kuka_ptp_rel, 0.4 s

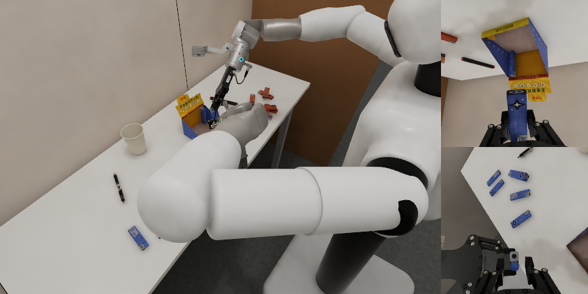R joints 99 24 -100 -61 103 54 38, 504 41 227, -10 76 -64, 66 -43 -61, 29. L joints -115 47 123 -121 61 -4 -37, 476 62 196, 67 -42 -61, 48 87 -9, 25. Camera 64 535 750, 44 -51 -74, -77 -64 -1

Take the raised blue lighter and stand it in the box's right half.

R: PTP_REL {A1 0.74, A2 -0.12, A3 -1.80, A4 -0.33, A5 1.84, A6 -1.29, A7 -0.40}
R: GRIP(0.0)
L: PTP_REL {A1 0.02, A2 -0.01, A3 -0.03, A4 0.01, A5 -0.03, A6 -0.07, A7 -0.02}
L: GRIP(0.0)
